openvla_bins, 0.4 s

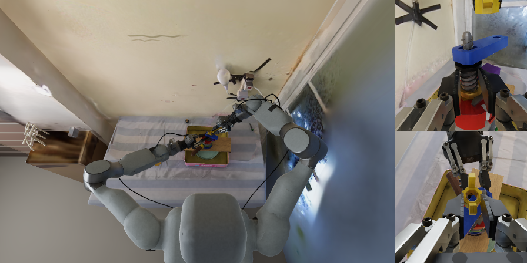R 85 8 1114, -68 47 56, -26 -87 42, 21. L 57 30 1182, 89 -31 32, 42 81 -40, 20. Camera 1293, -1 -43 -90

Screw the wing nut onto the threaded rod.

118 123 131 128 128 128 16 128 128 128 128 128 128 11
